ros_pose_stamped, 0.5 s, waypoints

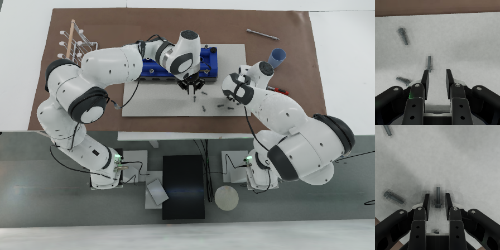R 323 -249 24, 8 25 -96, 73 -68 -11, 27. L 320 -39 82, -24 -3 -97, 2 100 -3, 27. Camera -181 -22 1149, 29 0 -96, 0 -100 0
right_pose: {position: {x: 0.3233, y: -0.2491, z: 0.0239}, orientation: {x: -0.911, y: -0.390, z: -0.088, w: 0.100}}
right_gripper: {position: 0.0269}
left_pose: {position: {x: 0.3200, y: -0.0386, z: 0.0823}, orientation: {x: -0.010, y: -0.993, z: 0.015, w: 0.119}}
left_gripper: {position: 0.0270}

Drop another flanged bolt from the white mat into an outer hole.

right_pose: {position: {x: 0.3234, y: -0.2489, z: 0.0239}, orientation: {x: -0.911, y: -0.390, z: -0.089, w: 0.099}}
right_gripper: {position: 0.0271}
left_pose: {position: {x: 0.3141, y: -0.0565, z: 0.0496}, orientation: {x: -0.047, y: -0.978, z: 0.038, w: 0.200}}
left_gripper: {position: 0.0275}
